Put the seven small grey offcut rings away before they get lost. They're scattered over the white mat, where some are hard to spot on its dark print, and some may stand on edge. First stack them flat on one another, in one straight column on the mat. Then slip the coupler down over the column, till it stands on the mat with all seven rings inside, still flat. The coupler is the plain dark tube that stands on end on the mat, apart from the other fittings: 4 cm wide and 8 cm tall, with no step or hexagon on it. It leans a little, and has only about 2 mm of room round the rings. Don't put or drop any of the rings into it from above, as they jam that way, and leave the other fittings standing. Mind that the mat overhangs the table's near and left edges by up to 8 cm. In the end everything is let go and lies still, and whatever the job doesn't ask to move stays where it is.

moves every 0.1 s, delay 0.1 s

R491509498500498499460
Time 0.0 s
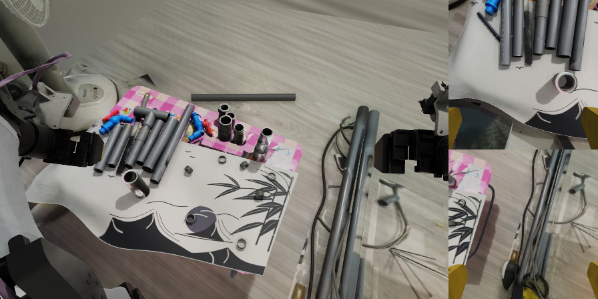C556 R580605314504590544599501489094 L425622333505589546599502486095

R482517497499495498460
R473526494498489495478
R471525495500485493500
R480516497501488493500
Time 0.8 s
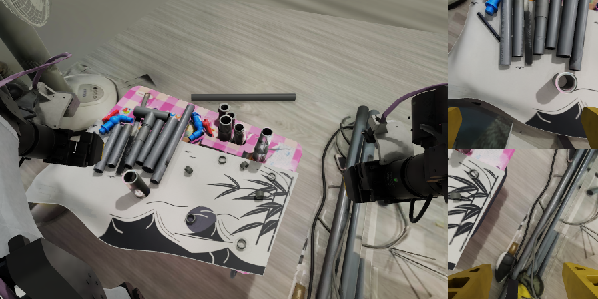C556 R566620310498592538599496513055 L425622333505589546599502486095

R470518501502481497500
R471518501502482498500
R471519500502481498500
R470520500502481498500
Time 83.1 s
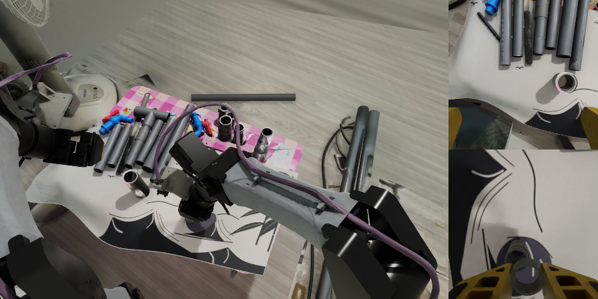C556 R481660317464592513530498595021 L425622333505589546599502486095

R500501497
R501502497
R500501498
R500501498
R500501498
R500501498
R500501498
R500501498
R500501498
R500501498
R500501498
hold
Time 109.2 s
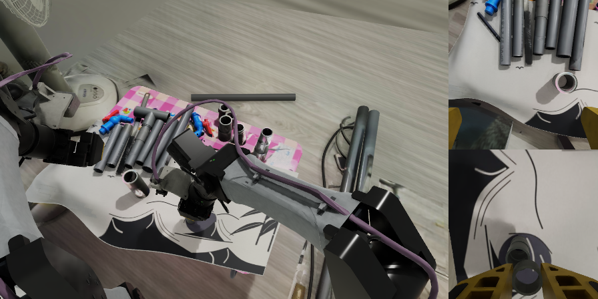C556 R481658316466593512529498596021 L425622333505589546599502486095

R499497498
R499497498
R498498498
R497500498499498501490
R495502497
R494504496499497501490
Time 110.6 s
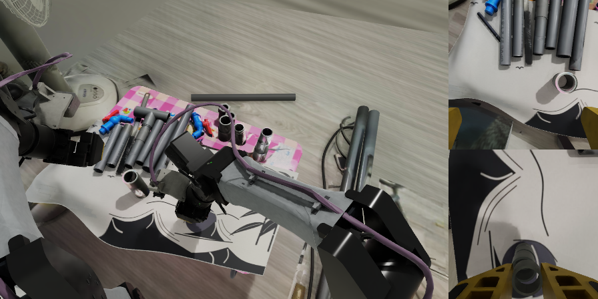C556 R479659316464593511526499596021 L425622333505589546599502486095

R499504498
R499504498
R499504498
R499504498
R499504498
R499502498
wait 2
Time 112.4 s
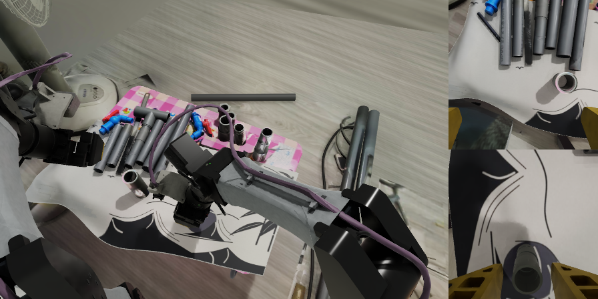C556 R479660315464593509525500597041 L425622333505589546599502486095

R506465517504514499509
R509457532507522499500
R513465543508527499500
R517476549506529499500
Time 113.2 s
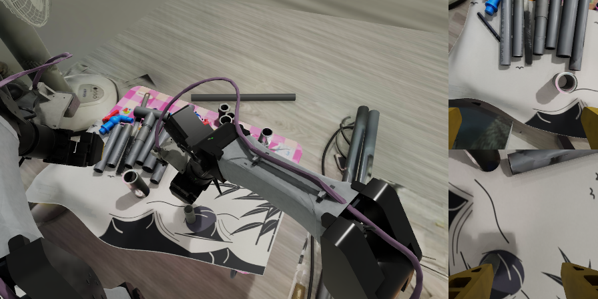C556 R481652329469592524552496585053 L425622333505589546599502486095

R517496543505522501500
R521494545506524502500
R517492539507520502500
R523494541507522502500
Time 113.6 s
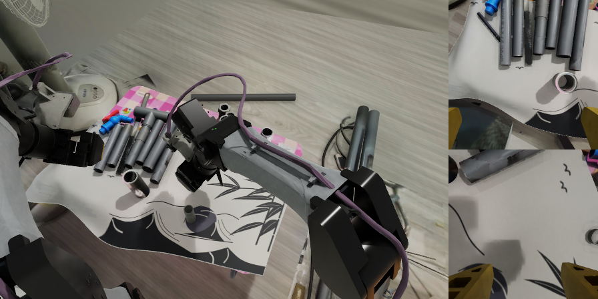C556 R485654338474592528566496575053 L425622333505589546599502486095

R527495542507524502500
R523494537507520502500
R529495538507522502500
R533495538507524502500
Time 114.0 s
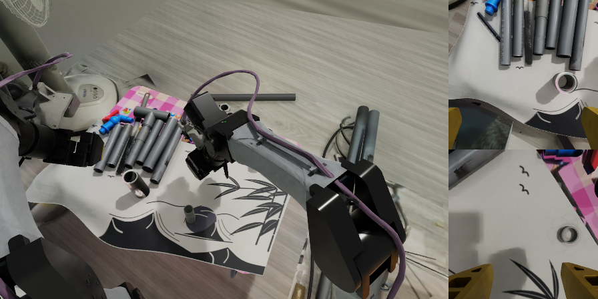C556 R491656346479591534578495562053 L425622333505589546599502486095

R527495533507520502500
R531502533506522502500
R530507532506522502500
R525507527505519501500
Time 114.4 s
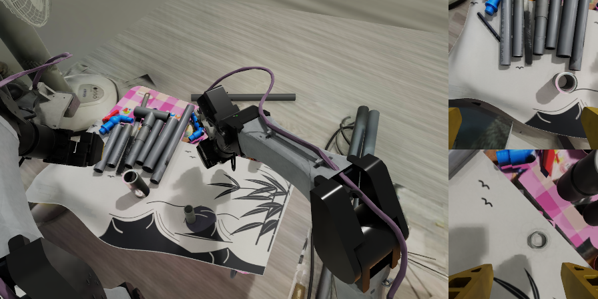C556 R497657354482590540588496548053 L425622333505589546599502486095

R520514521504519501500
R513516516503517502500
R510514513503515502500
R507512511503511502500
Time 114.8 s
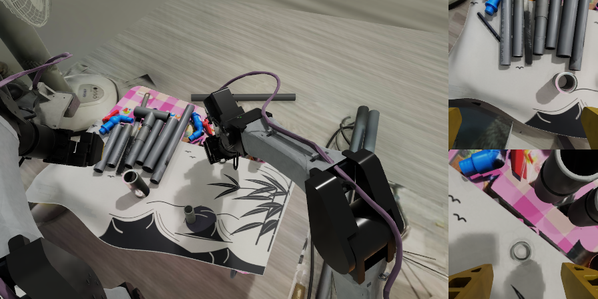C556 R501662358486589543593497536053 L425622333505589546599502486095

R504509509503508501500
R503507508503506501500
R504505508503506500500
R504505507503505500500
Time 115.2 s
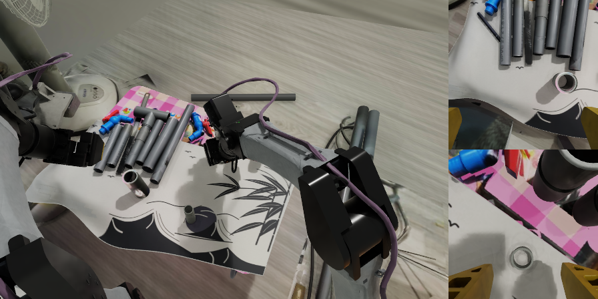C556 R501665359486589543595499532053 L425622333505589546599502486095

R503506507503505500500
R502506506502504500500
R501507505502504500500
R501506504502503500500
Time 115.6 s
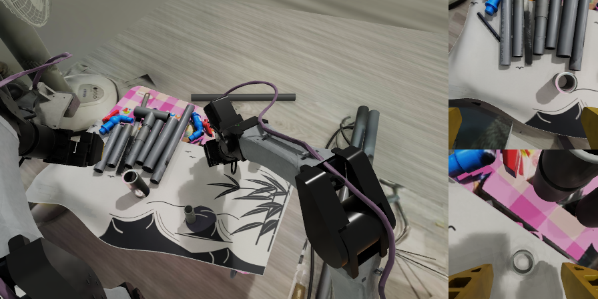C556 R500668359486589544595500531053 L425622333505589546599502486095

R501504504502503500500
R501501504502503500500
R501500505502503500500
R502500504502503500500
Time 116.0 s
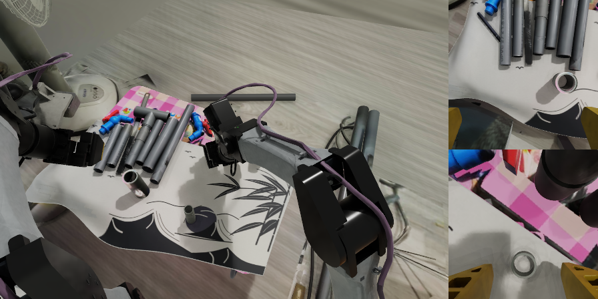C556 R500669359486589544595500531053 L425622333505589546599502486095

R502500504502503500500
R502500504502503499500
R502499504501503499500
R502499504502503499500
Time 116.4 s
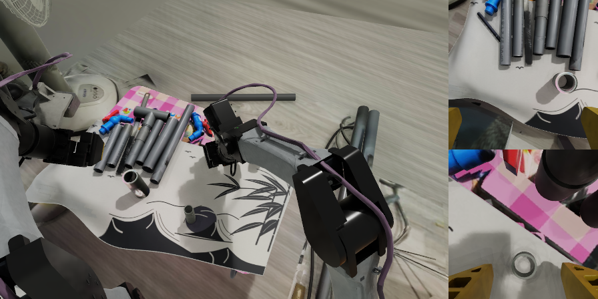C556 R500669359485589544595500531053 L425622333505589546599502486095

R503499504502504499500
R503498504502504500500
R503498505502504500500
R503498505502503499500
R503498505502503499500
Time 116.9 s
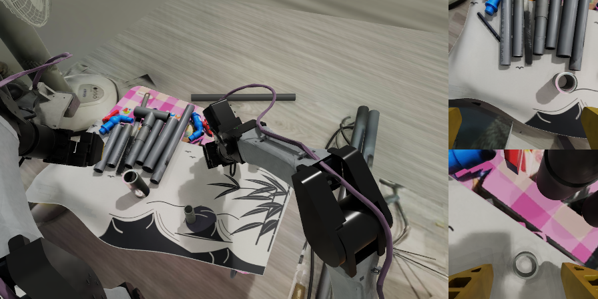C556 R500669359486589544595500531053 L425622333505589546599502486095

R503498505502503499500
R503498505502503499500
R503498505502503499500
R503498505502503499500
R503498505502503499500
R503498504502503499500
R502497504
R501497503
R500497503
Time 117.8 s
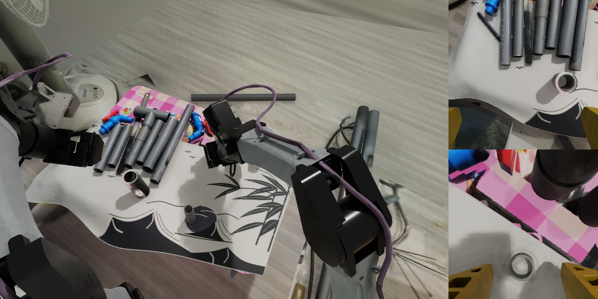C556 R501670359487588545596499529053 L425622333505589546599502486095

R500497503
R500497502
R499497502
R498501502
R497504502501499501500
R497505501
R497506500
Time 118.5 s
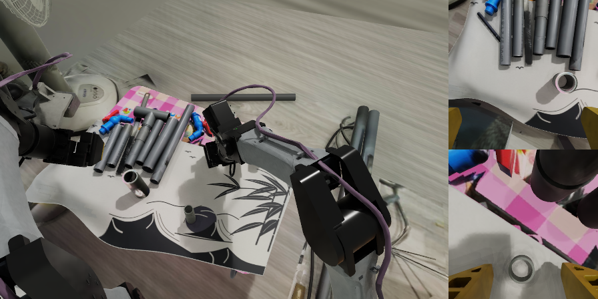C556 R500670360487588546596499528053 L425622333505589546599502486095

R497508499
R497510498499499501500
R498511497
R499510496
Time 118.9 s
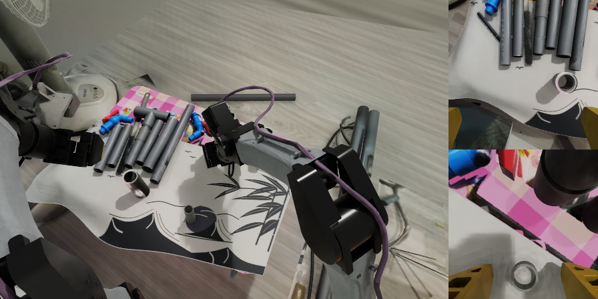C556 R500671361487588546596499528053 L425622333505589546599502486095

R499508497
R499506497
R498505497
R499504497
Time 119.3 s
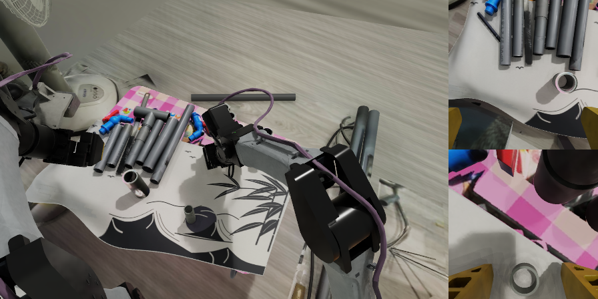C556 R500673361487588546596499528053 L425622333505589546599502486095

R499504497
R499504496
R499504496
R499504496
R499504496
R499504496
R499503497
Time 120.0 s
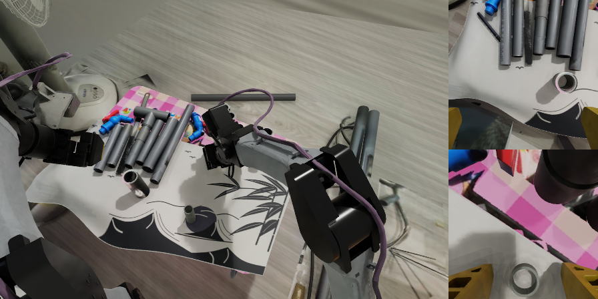C556 R500673361487588546596499528053 L425622333505589546599502486095

R498502497
R498502497
R498502497
R499502497
R499502498
R499502498
R499501498
R499501498
hold
R499501499
R499501499
R499501499
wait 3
R500501499499499500460
R500501499499499500460
R501501499500500500478
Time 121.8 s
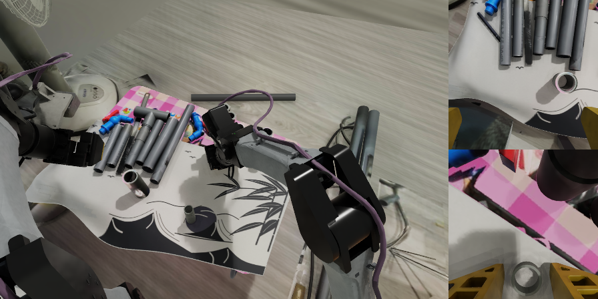C556 R499674360486588546596500529028 L425622333505589546599502486095

R501500500500500500493
R501500500500500500493
R501500499500500499493
R501489497500498499490
R501477495500496498490
R500466486501489496490
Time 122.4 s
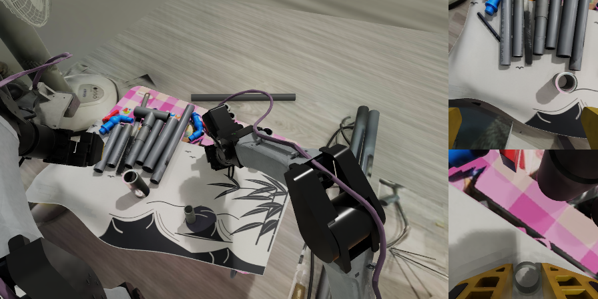C556 R499674360486588546596500529021 L425622333505589546599502486095

R500455477502483494490
R495448468504478496490
R491446463504475497490
R488453460503473498490
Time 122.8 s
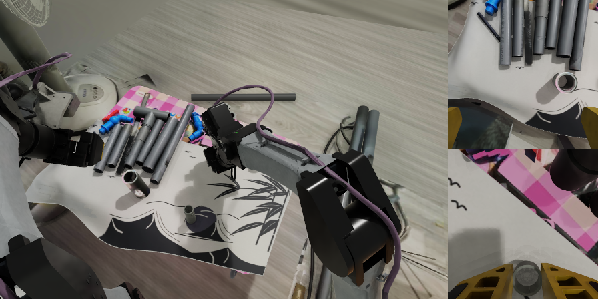C556 R499666353484589543591496542021 L425622333505589546599502486095

R487461460501473498490
R492473468500479498490
R493474467500479498490
R492472464501478498490
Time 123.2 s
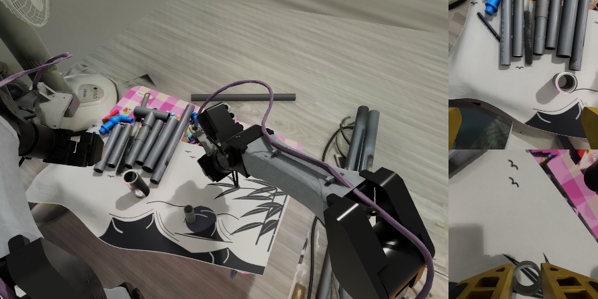C556 R494657343475589539579495561021 L425622333505589546599502486095

R494474469501481499490
R490470467502480500490
R489471464501478500490
R492477468501482499490
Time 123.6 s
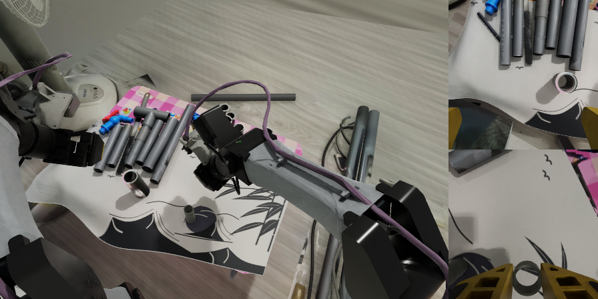C556 R491653334469589534566494575021 L425622333505589546599502486095

R489479465500480500490
R489481465500481501490
R492484469500483501490
R490488473500485502490
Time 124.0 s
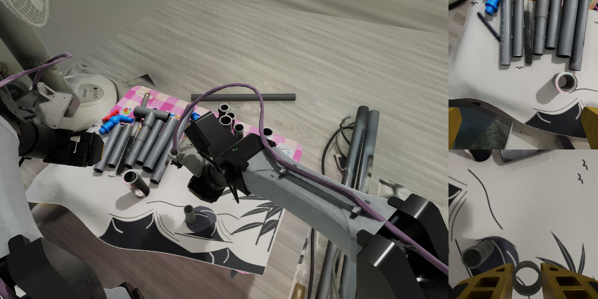C556 R487650325465590527552495585021 L425622333505589546599502486095

R491492479500487503490
R492495482500488503490
R492496486500491503490
R491495492501494504490
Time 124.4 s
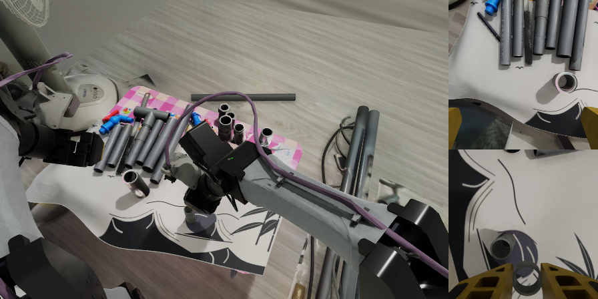C556 R485651319462590520543497590021 L425622333505589546599502486095

R491495495502495504490
R494495497502496503490
R495497497501497503490
R495499497501497503490
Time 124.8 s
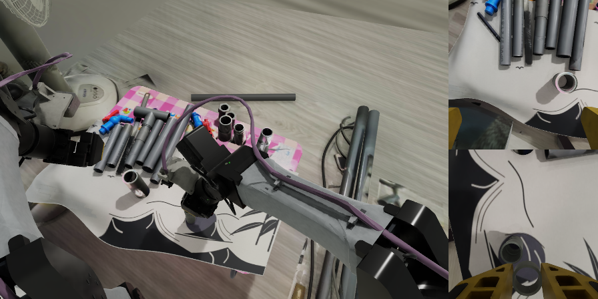C556 R483652318460590519540498592021 L425622333505589546599502486095

R495500497501497503490
R495500497501497502490
R494500497500498502490
R495499498500498502490
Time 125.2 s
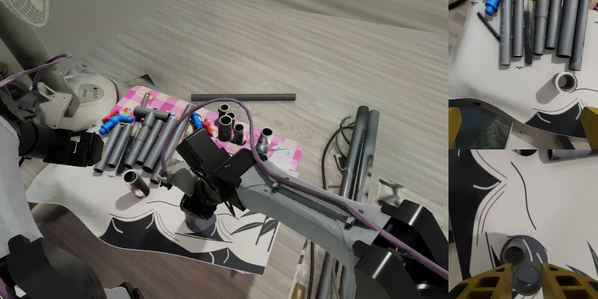C556 R482653317459589519539498592021 L425622333505589546599502486095

R497500498
R498499498
R499498498
R499498498
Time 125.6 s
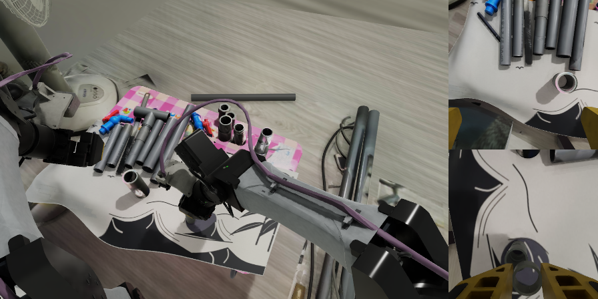C556 R481653317458589519539498592021 L425622333505589546599502486095

R499498498
R499498498
R499498498
R499498499
R499497499
R500498500
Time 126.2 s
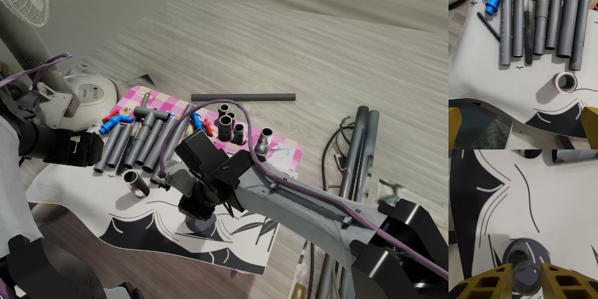C556 R481653317458589518538499592021 L425622333505589546599502486095

R500498500
R500498500
R500498500
R500498500
R500498500
R500498500
R500498500
R500498500
R500498500
R500498500
R500498500
R500498500
R500498500
R500498500
R498501499
R496503498500499501490
R496504498
R495505498
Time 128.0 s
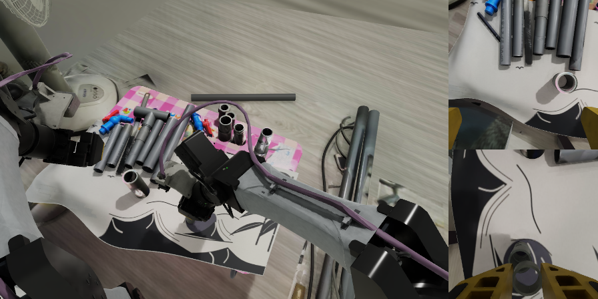C556 R481654316457589518537499593021 L425622333505589546599502486095

R494506498500498501490
R494507498
R495508499
R497509500
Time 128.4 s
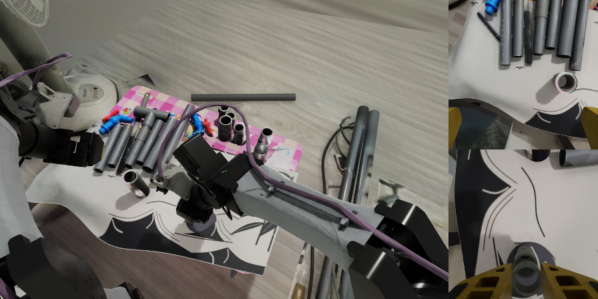C556 R479654315456588518536499593021 L425622333505589546599502486095

R498510501
R498510501
R499510500
R499509500
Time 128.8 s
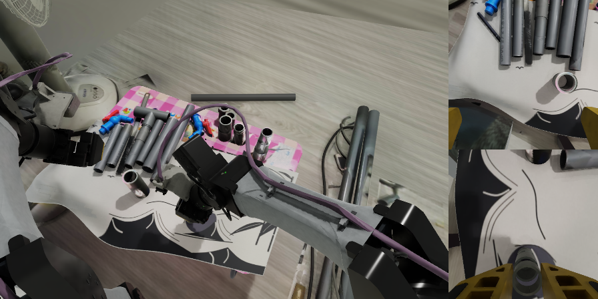C556 R479655315455587518536499593021 L425622333505589546599502486095

R499510500
R499509500
R499509500
R499509500
R499509500
R499509500
R499508500
